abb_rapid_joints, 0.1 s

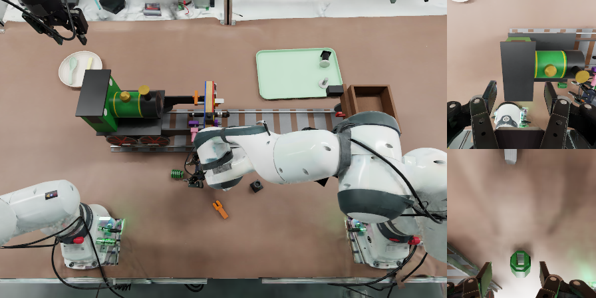R joints 77 41 0 -99 143 173 30, 187 172 42, 8 70 -71, -100 8 -3, 60. L joints 18 -22 -25 -113 -8 94 -4, 444 442 465, 0 0 -100, -1 -100 0, 60. Camera -92 21 1039, 35 1 -94, 0 -100 -1
T_ROB_R: MoveAbsJ [77.0,41.4,-0.4,-98.9,142.7,172.8,30.5], vmax, fine, tool0;
T_ROB_R: g_MoveTo 60.0;
T_ROB_L: MoveAbsJ [17.5,-21.9,-24.6,-112.8,-8.2,94.3,-3.7], vmax, fine, tool0;
T_ROB_L: g_MoveTo 60.2;

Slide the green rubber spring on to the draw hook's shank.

T_ROB_R: MoveAbsJ [76.5,32.3,0.2,-107.9,142.6,172.9,30.2], vmax, fine, tool0;
T_ROB_R: g_MoveTo 19.7;
T_ROB_L: MoveAbsJ [13.5,-18.9,-27.8,-105.3,-7.9,89.6,3.8], vmax, fine, tool0;
T_ROB_L: g_MoveTo 60.1;
